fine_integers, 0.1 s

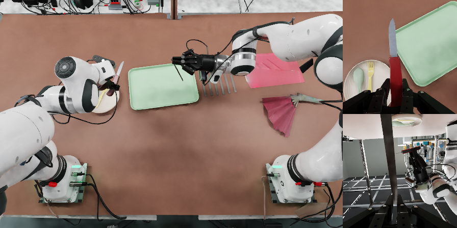R 450 2 264, -1 99 16, -100 -1 1, 11. L 368 293 182, 34 -12 -93, -38 -93 -2, 27. Camera -97 12 1028, 36 1 -93, 0 -100 -1
45036,212,26444,-10970,10907,12962,1143,36775,29324,18248,29806,-5908,5550,2717

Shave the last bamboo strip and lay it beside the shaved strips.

45019,213,26447,-10982,10902,12957,0,36333,33168,15417,29400,-7386,4939,0
